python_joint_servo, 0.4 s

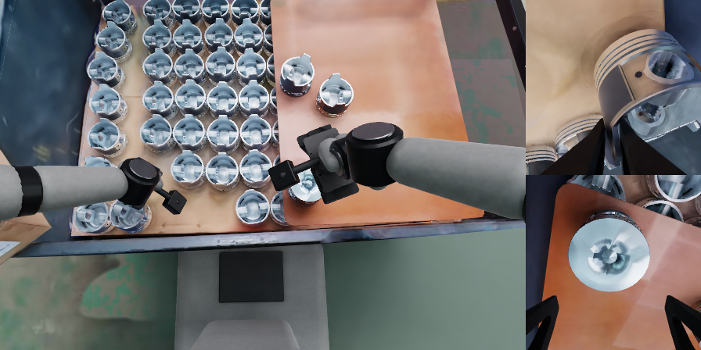R joints -101 46 -115 -113 23 25 -43, 311 -153 216, -3 -1 -100, 94 33 -3, 88. L joints -72 37 -114 -95 -11 40 -62, 293 278 77, -19 50 -85, -87 31 38, 11. Camera 168 -23 810, 23 -2 -97, -2 -100 2
right.servo_j([-1.756, 0.802, -2.002, -1.980, 0.396, 0.444, -0.742])
right.gripper.move(0.088)
left.servo_j([-1.251, 0.650, -1.991, -1.663, -0.183, 0.693, -1.081])
left.gripper.move(0.011)

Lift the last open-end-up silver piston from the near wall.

right.gripper.move(0.090)
left.servo_j([-1.269, 0.658, -1.988, -1.671, -0.175, 0.691, -1.095])
left.gripper.move(0.000)
